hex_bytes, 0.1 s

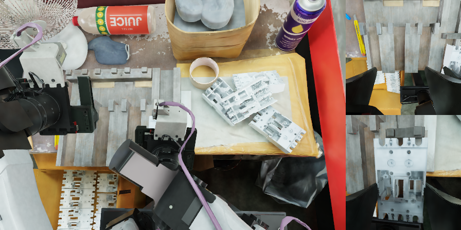R -62 576 63, -10 76 64, 99 15 -3, 75. L -240 468 117, 2 88 48, 100 -1 -1, 87. Camera 706, -7 97 23, 100 7 0

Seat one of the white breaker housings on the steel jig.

8008008008098018069CC800800800800800800000
